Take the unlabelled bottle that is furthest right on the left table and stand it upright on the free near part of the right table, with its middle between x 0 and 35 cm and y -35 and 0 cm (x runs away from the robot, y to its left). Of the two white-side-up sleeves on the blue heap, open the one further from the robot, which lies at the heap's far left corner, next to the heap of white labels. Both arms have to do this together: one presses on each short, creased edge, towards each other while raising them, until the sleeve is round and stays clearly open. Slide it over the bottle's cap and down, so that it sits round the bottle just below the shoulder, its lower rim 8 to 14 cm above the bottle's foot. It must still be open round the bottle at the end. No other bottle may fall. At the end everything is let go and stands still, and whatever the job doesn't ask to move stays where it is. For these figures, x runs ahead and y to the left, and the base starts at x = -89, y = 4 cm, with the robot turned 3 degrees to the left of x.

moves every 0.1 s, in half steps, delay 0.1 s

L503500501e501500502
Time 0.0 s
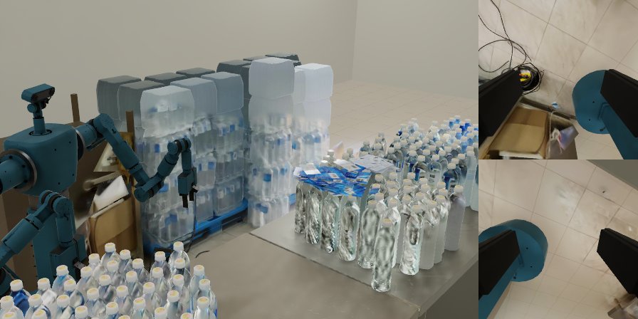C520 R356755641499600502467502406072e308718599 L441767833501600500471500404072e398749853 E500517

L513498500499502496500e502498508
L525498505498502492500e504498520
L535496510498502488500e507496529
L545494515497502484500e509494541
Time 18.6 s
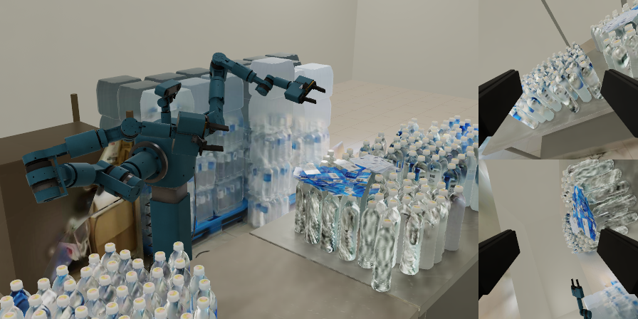C520 R491629661597519518477594524073e349637625 L603644874574515434438554443072e479614950 E500517

B517509498
B517510498
B517510499
B517510499
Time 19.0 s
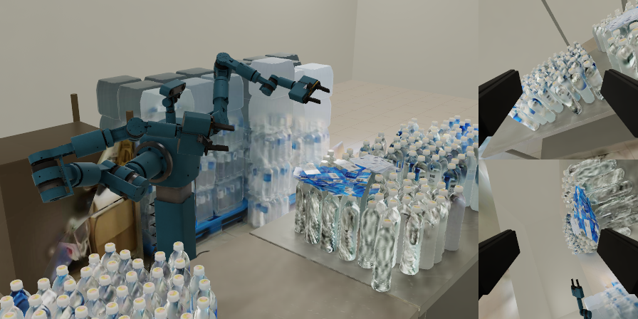C520 R495629661597519518477594524073e353637625 L608644874574515434438554443072e483614951 E500517

B517510499
B517510498
B517510498
B517510498
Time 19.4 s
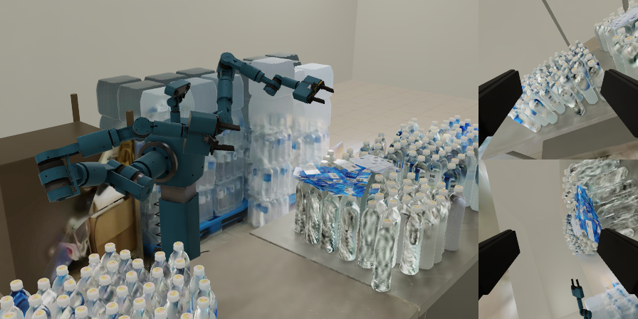C520 R500629661597519517477594524073e358637626 L613644874574515434438554443072e489614951 E500517

B517510498
B517510499
B516510499
B516510499
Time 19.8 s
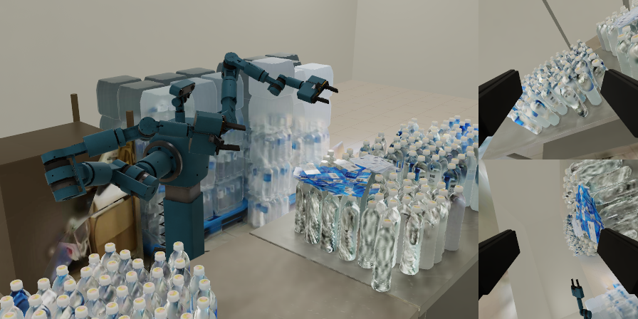C520 R505629662597519517477594524073e363637627 L619644875573515434438554443072e495614952 E500517

B516509498
B517509498
B517509498
B517510498
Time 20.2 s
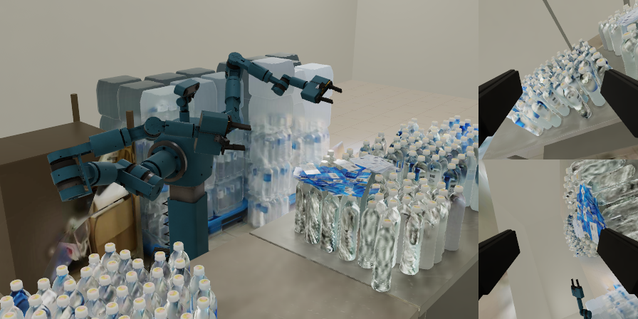C520 R509629662597519517477594524073e366637628 L623644875573515434438554443072e499614952 E500517

B517510498
B517510499
B517510499
B517510499
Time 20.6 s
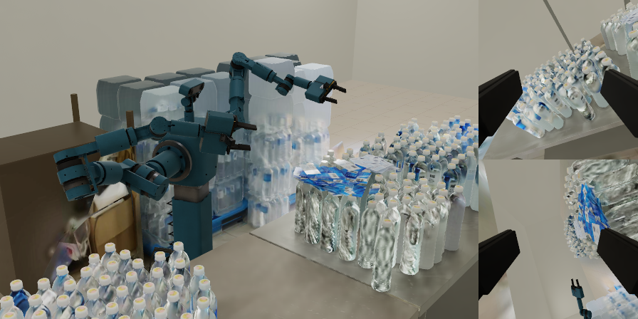C520 R514629663597519517477594524073e371637629 L629644875573515433438554443072e505614953 E500517

B517510498
B517510498
B517510498
B517510498
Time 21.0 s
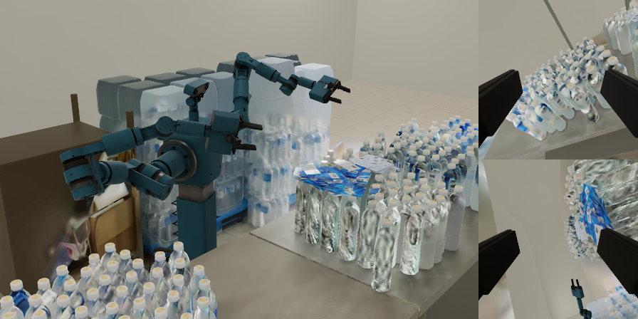C520 R518629663597519516477594525073e376637629 L634644875573515433437554444072e510614953 E500517

B517510498
B517510499
B517510499
B517509499
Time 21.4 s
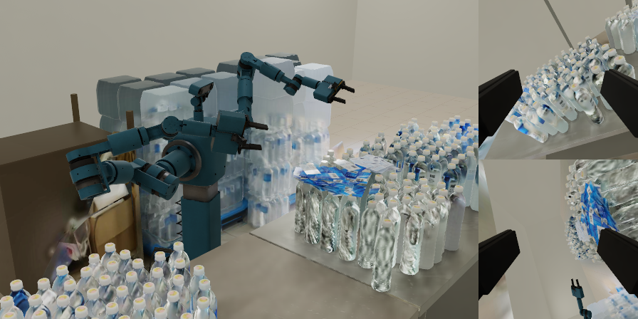C520 R522629664597519516477594525073e380637630 L638644875573515433437554444072e515614953 E500517

B516509498
B516509498
B516510498
B517510498
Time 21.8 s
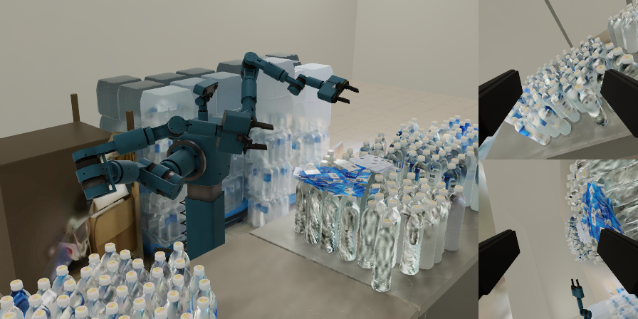C520 R527629664597519516477594525073e384637631 L643644875573515433437554444072e520614954 E500517

B517510499
B517510499
B517510499
B517510498
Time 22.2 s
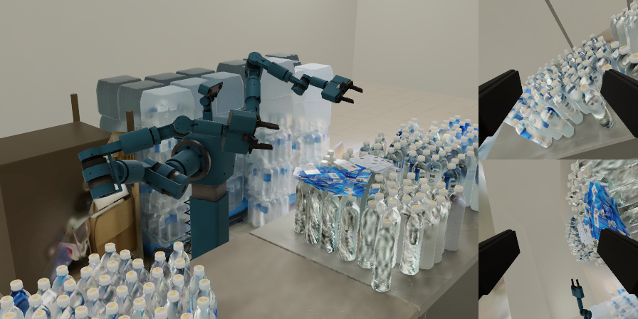C520 R532629665597519516477594525073e389637632 L649644875572515433437554444072e526614954 E500517

B517510498
B517510498
B517510498
B517510498
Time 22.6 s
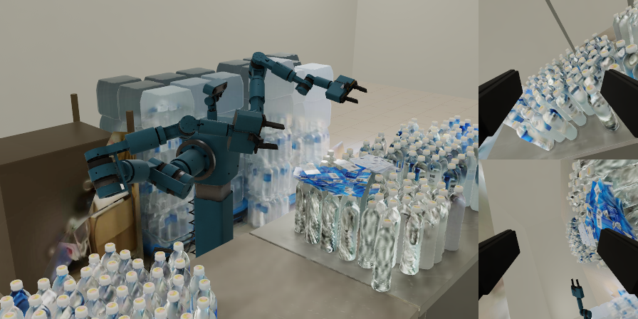C520 R537629665597519515477594525073e394637632 L654644875572515432437554444072e531614955 E500517

B517510499
B517510499
B517510499
B517509498
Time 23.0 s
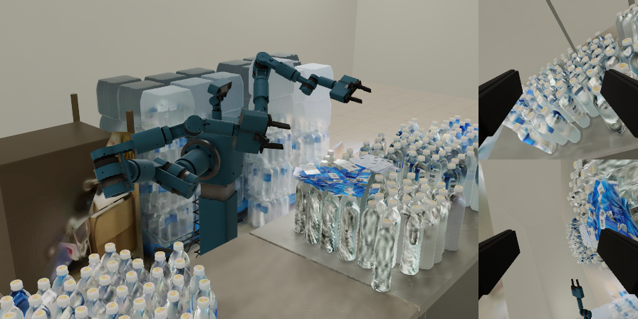C520 R541629665597519515477594525073e398637633 L659644876572515432437554444072e536614955 E500517

B516509498
B516509498
B516510498
B517510499
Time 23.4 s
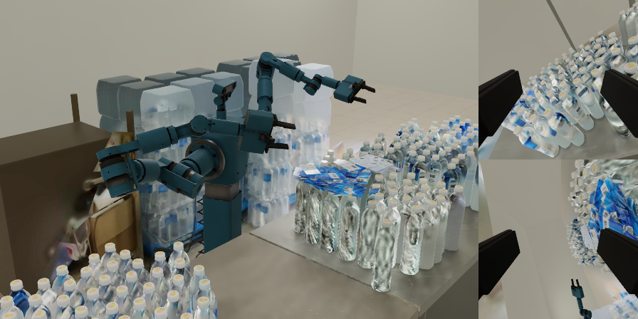C520 R545629665597519515478594525073e402637634 L664644875572515432437554445072e541614955 E500517

B517510499
B517510498
B517510498
B517510498
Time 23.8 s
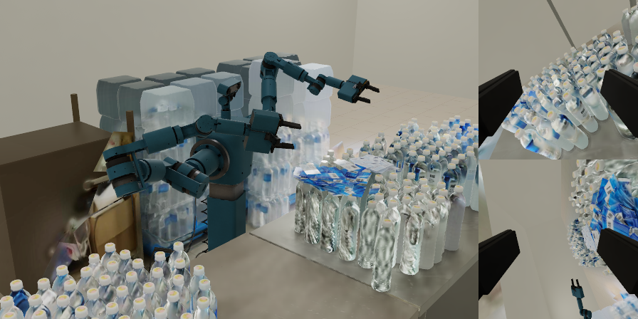C520 R550629666597519515478594525073e407637635 L669644876572515432436554445072e547614956 E500517

B517510498
B517510499
B517510499
B517510499
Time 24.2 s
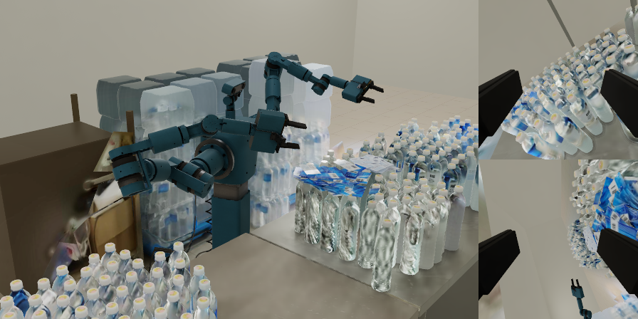C520 R555629666597519515478594525073e412637635 L675644876572515432436554445072e553614956 E500517

B517510498
B517510498
B512507499
B508505499
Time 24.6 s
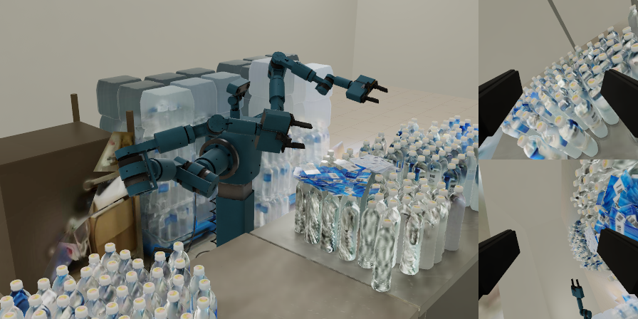C520 R559629666597519514478594525073e415637636 L679644876571515432436554445072e556614956 E500517

hold
hold
hold
hold
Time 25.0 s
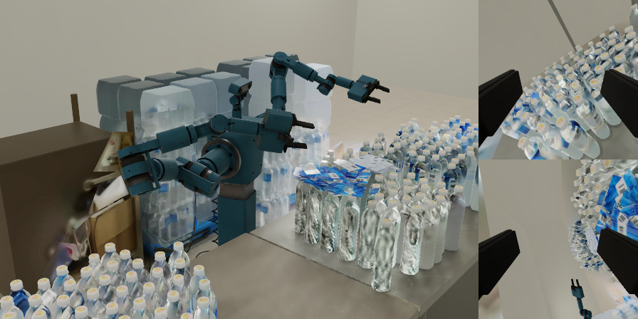C520 R560629667597519514478594525073e417636636 L680644876571515431436554445072e558614956 E500517

hold
R502498499e502500499
R505494496497500499500e504498498
R510488489496502495500e504494500
R515480485495504493500e507490501
R519478483493504494500e512488501
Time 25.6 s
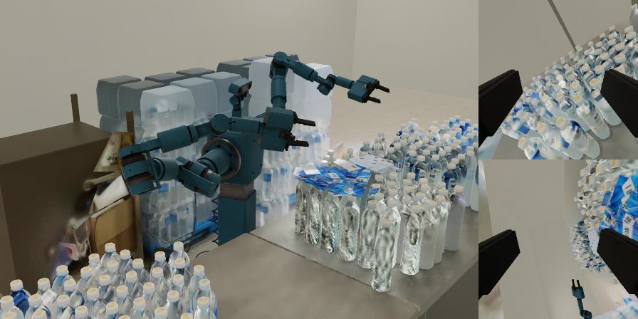C520 R561626665598516513481596523073e418635636 L680644876571515431436554445072e558614956 E500517

R522472481492504492500e514484503
R525466478490504491500e517482504
R528462479487504490500e519480505
R531460480487504490500e523478503
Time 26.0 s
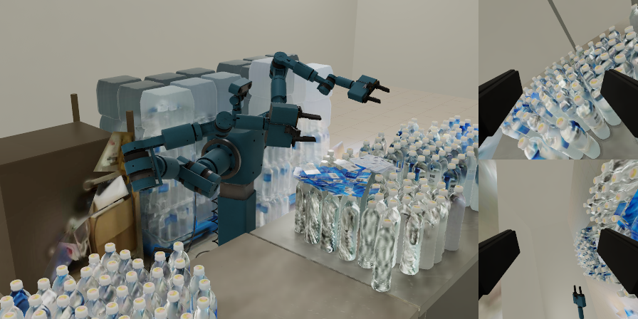C520 R567617660599510508489598515073e421631637 L680644875571515431436554445072e558614956 E500517

R534460483484504489500e526476504
R536460488482502488500e527474506
R538464492481500491500e529472507
R539468498479500492500e534472507
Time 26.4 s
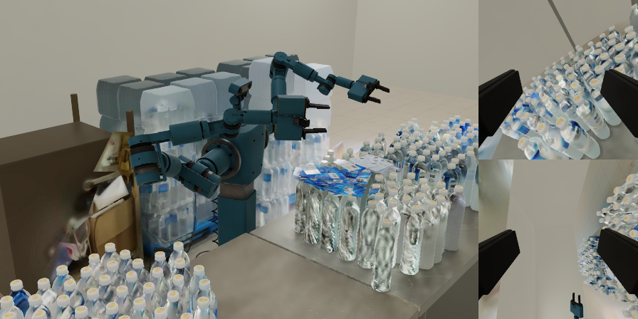C520 R575608658600502506498600501073e427626638 L680644875571515431436554445072e558614956 E500517

R542472506477498493500e536472506
R544480511476496495500e538472507
R545488517474494496500e539472509
R545500522471492499500e541474508
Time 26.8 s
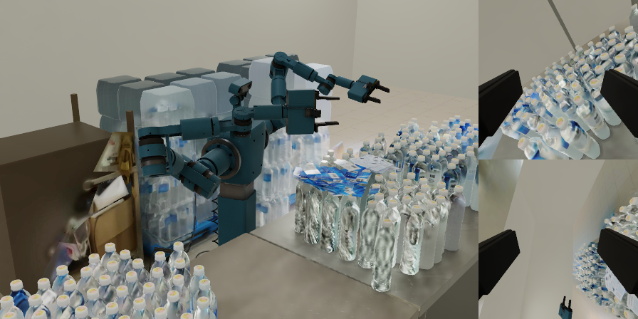C520 R582604661600499509502599485073e434621640 L680644875571515431436554445072e558614956 E500517

R547514523469492505500e543474509
R548524529472492506500e546474510
R546536530471490508500e547478508
R546550526468490512500e546478510
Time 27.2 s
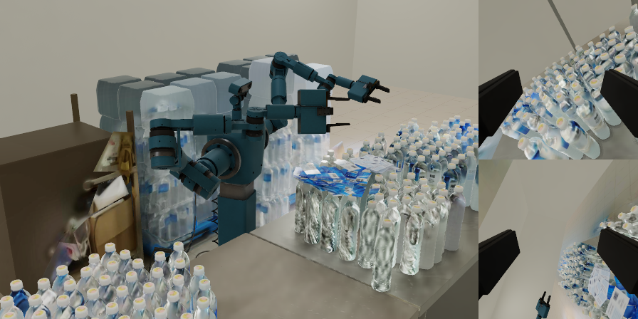C520 R592609667599506516500593464073e443615642 L680644875571515431436554445072e558614956 E500517

R544564516465492515500e548482510
R542576512467492519500e550482509
R539584505468494521500e549482511
R533590496468494523500e549484513
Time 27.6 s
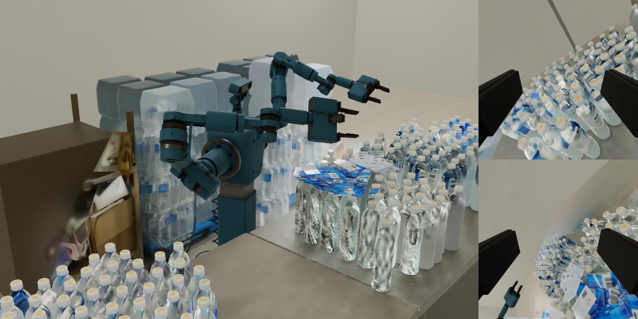C520 R601627669595525517490579439073e454611645 L680644875571515431436554445072e558614956 E500517

R529594487467496525500e548486514
R526594475467500525500e548486514
R520592465467502525500e546488515
R514590457467502525500e545490513
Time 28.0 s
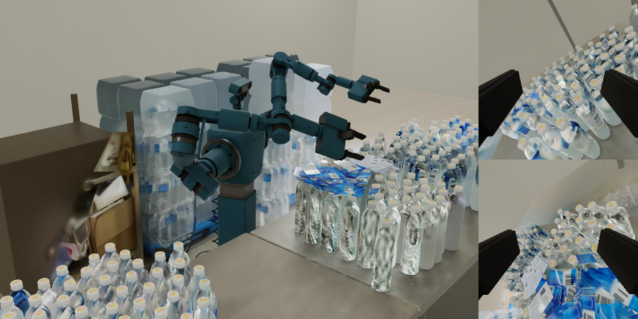C520 R606647663588547509477559422073e463608648 L680644875571515431436554445072e558614956 E500517

R511584449469504524500e543492514
R507578442471508524500e543492514
R503570437471508524500e541494513
R500560435472508521500e539496514
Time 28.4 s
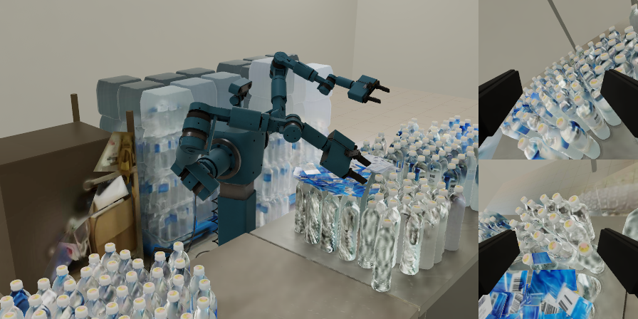C520 R607663650578562492464535413073e472606651 L680644875571515431436554445072e558614956 E500517

R497550434475510518500e534496513
R496542436477510517500e532498512
R496532441476508515500e531498510
R496524445479508511500e526500510
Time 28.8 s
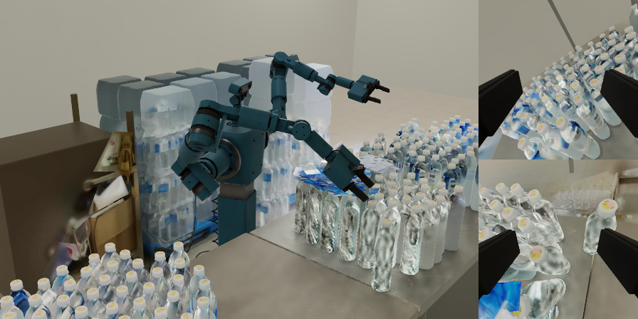C520 R606671637570567475455514412073e478606653 L680644875571515431436554445072e558614956 E500517

R495518450482508510500e523500507
R497512458484506509500e520500506
R497508469488506507500e516500506
R499506478493504503500e511500504
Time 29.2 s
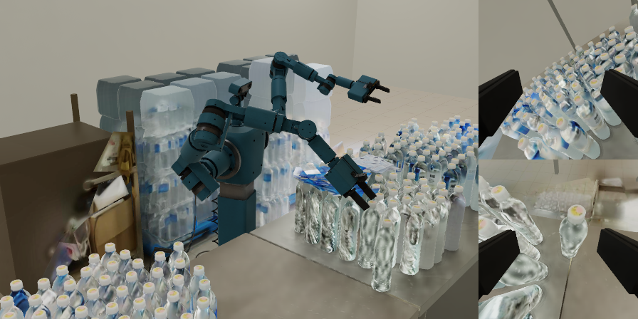C520 R604674628564569465450502413073e481606654 L680644875571515431436554445072e558614956 E500517

R501502488e505500502
R500500496e503500501
hold
hold
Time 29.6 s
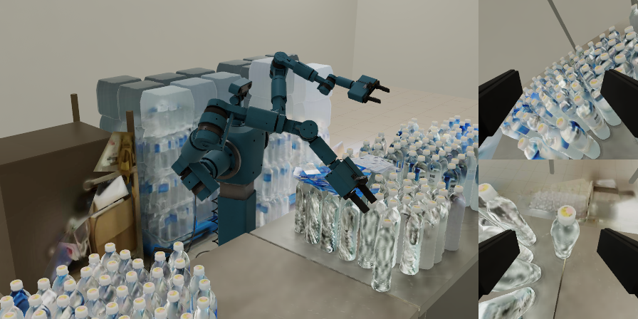C520 R604675627563569464449501414073e483606654 L680644875571515431436554445072e558614956 E500517

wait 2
R508506492
R515512485
R517516484
R517516484
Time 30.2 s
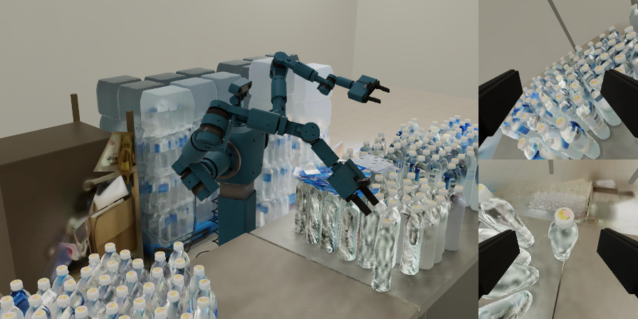C520 R606676624563568464449501414073e485607654 L680644875571515431436554445072e558614956 E500517

R517516484
R515514485
R515514485498502501493
R517516484498500501493
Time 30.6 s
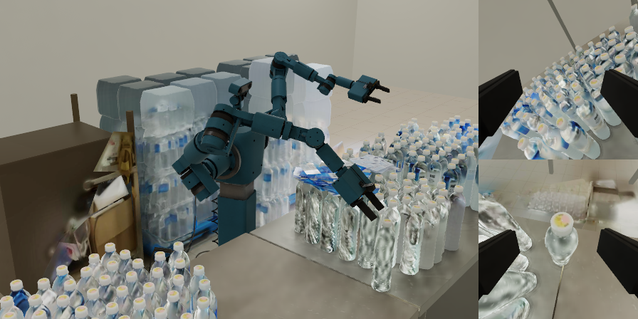C520 R610679621563568463449501414069e488610652 L680644875571515431436554445072e558614956 E500517

R520516485
R519516483
R516516486
R515516489503502501484
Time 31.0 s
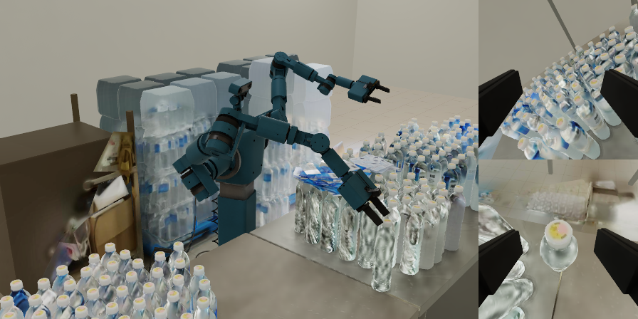C520 R614683617563568463449500414062e493613651 L680644875571515431436554445072e558614956 E500517

R514516492501502502484
R514516492500500500493
R510512493
R503506497500500500462
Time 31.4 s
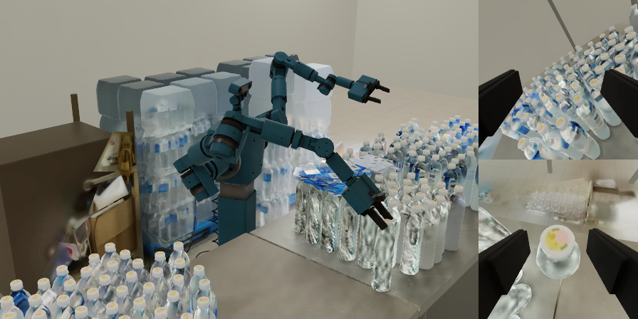C520 R616685616563569463449500414052e495614650 L680644875571515431436554445072e558614956 E500517

R500502500500500500462
R500500500500500500474
R500500500500500500486
R500500500500500500487
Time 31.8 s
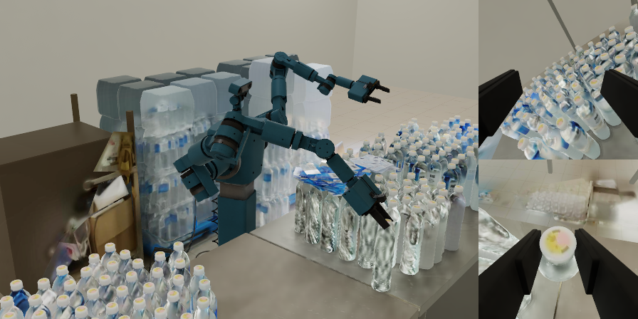C520 R616685616563569463449500414028e495615650 L680644875571515431436554445072e558614956 E500517

R500500500500500500487
R498488501
R496476502
R498480501
R498478501
R496474502
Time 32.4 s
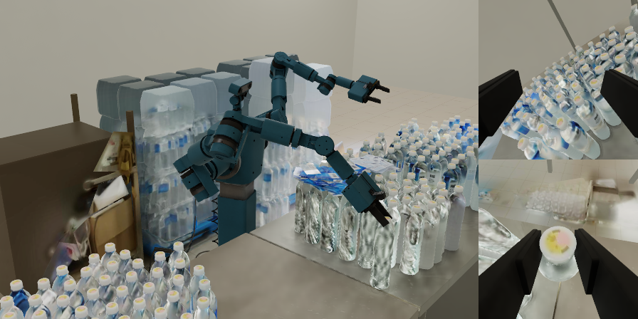C520 R615682616562569463449500414028e494614650 L680644875571515431436554445072e558614956 E500517

R497468503
R497472503
R498484501
R500494500
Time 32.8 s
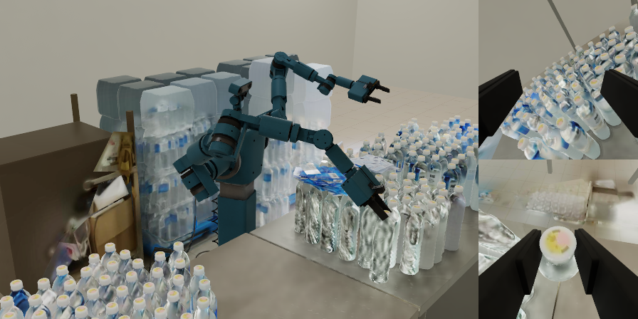C520 R615678616562569463449500414028e493613650 L680644875571515431436554445072e558614956 E500517

hold
hold
R492498497e492500497
R469498490502498504490e472500486
R437496480504494509490e444502472
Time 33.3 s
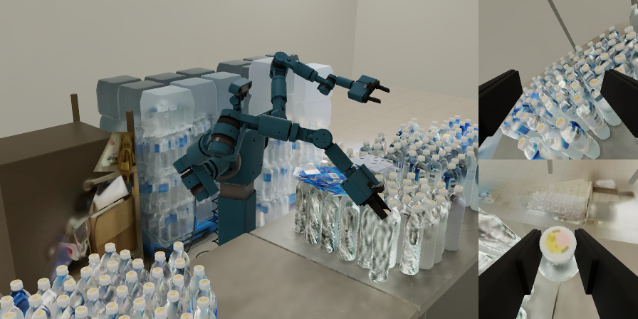C520 R612677616562570464450500413028e489613649 L680644875571515431436554445072e558614956 E500517

R406494476507492510490e415506461
R381494478507488512490e390512454
R363492486509482511490e371524450
R351492500513474510490e356538450
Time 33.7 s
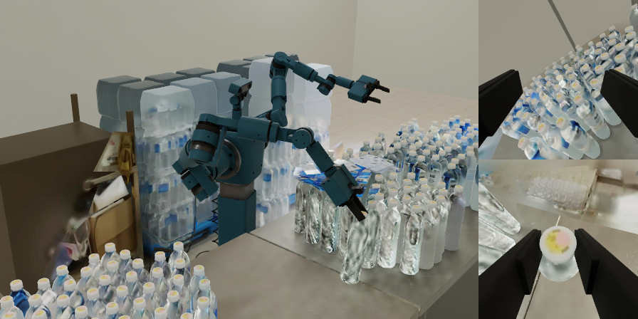C520 R588677613557578474460499408028e469616640 L680644876571515431436554445072e558614957 E500517

R344494514511468506490e347554454
R344494529512464501490e343570460
R346494543511458495490e347586469
R353498553507454490490e353600479
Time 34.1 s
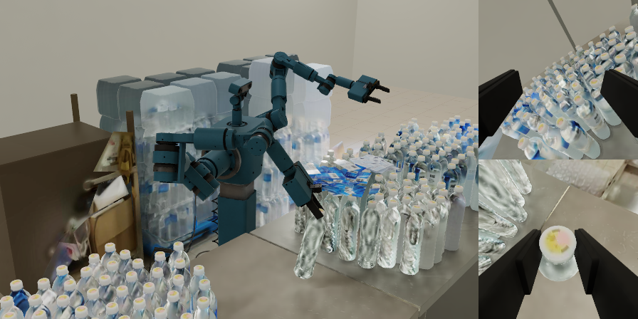C520 R551676620560580500493506400028e435633632 L680644875571515431436554445072e558614956 E500517

R359500562505454487490e368610488
R372500563502454484490e387614495
R387504561499456483490e407612502
R405506557498462481490e426602506
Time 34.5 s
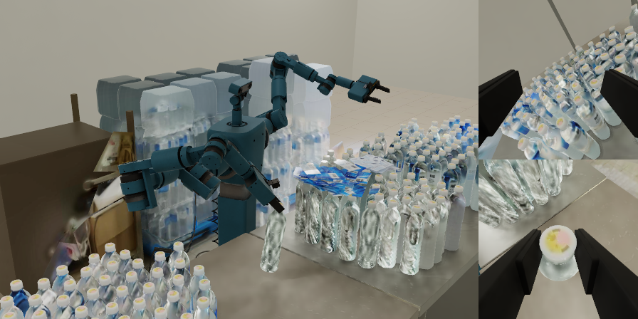C520 R527677632563575520524506403028e414651631 L680644875571515431436554445072e559614956 E500517

R423506549499470483490e443588510
R444506536499478487490e462566508
R468504521499486492490e479538507
R488502507498496496490e493514503
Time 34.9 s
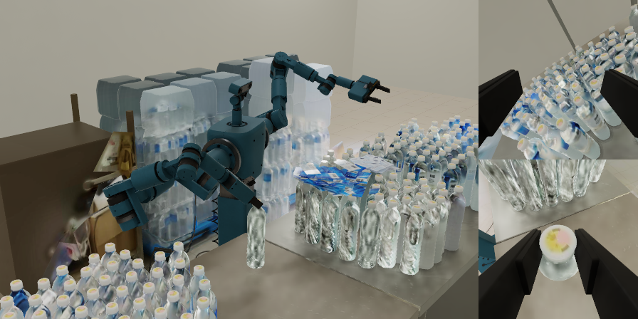C520 R514678641566569531541501409028e404666632 L680644875571515431436554445072e559614956 E500517

hold
hold
hold
hold
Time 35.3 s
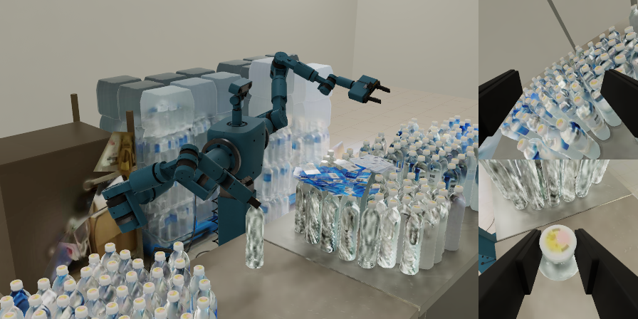C520 R514678641566569530541500409028e403667632 L680644875571515431436554445072e559614956 E500517

R500512500
R502524499
R502528499
R500518500
R500518500
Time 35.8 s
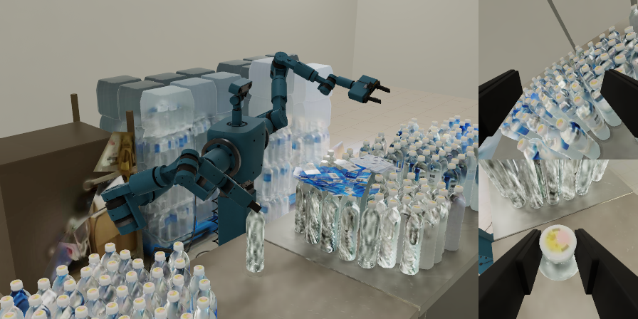C520 R514683641566569530541501409028e402669633 L680644875571515431436554445072e559614956 E500517

R500524500
R500516500500500500534
R500504500500500500534
R500500500500498500524
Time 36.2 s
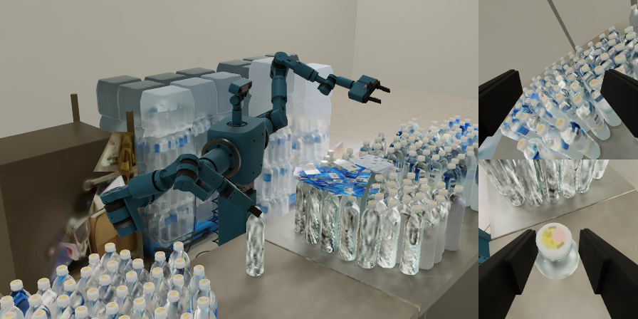C520 R515685641567568530541500409057e401671633 L680644875571515431436554445072e559614956 E500517

R500500500500498500508
hold
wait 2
R497488499500500500505
R497476499500500500505
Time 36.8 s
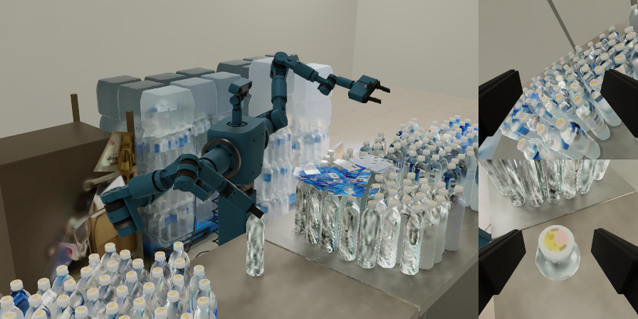C520 R514684641566568531542500409064e401670633 L680644875571515431436554445072e559614956 E500517

R497472499
R497478499
R497478497500500500506
R497474497500500500506
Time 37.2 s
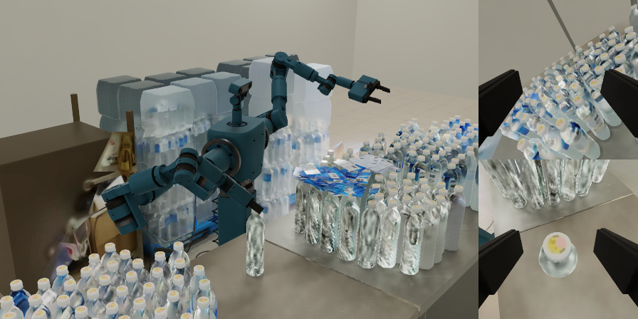C520 R514679640566568531542500409071e403668633 L680644875571515431436554445072e559614956 E500517

R497472497
R497472499
R496472500
R497474497
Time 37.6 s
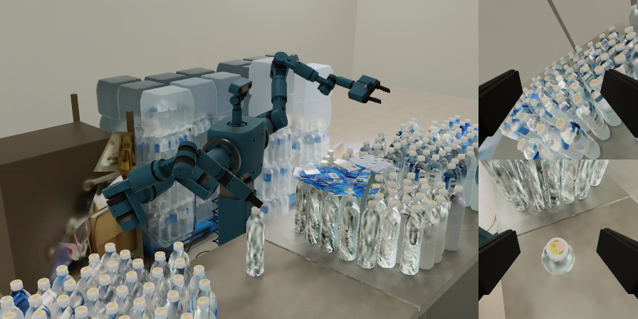C520 R513674640566568531542500409072e403666632 L680644875571515431436554445072e559614956 E500517

R499486498
hold
hold
hold
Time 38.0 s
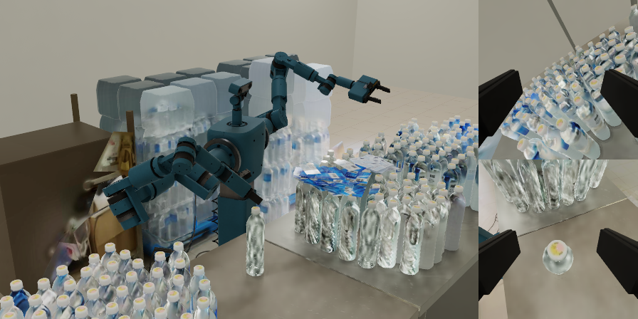C520 R513672640566568530541500409072e405663632 L680644875571515431436554445072e559614956 E500517

R502498499501502502500e502496499
R509492500503504503500e508486499
R518486501507508506500e514474496
R526480499509512511500e524460496
R535474500512516512500e532446494
